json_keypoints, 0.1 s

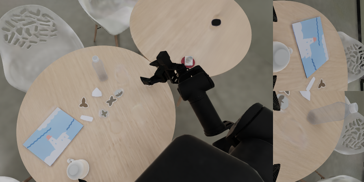R 476 -319 164, 77 24 -59, 28 -96 -3, 95. L 278 285 160, 83 -8 -56, -10 -100 -1, 95. Camera 161 1 950, 29 -25 -92, -65 -76 0
{"right": {"points": [383.9, -348.7, 234.8, 460.0, -264.5, 165.4, 492.5, -374.3, 162.4]}, "left": {"points": [178.9, 294.2, 227.1, 272.5, 227.7, 159.9, 283.7, 341.8, 160.5]}}

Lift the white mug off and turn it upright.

{"left": {"points": [145.7, 274.3, 186.1, 239.4, 209.7, 117.4, 247.9, 324.0, 116.9]}}
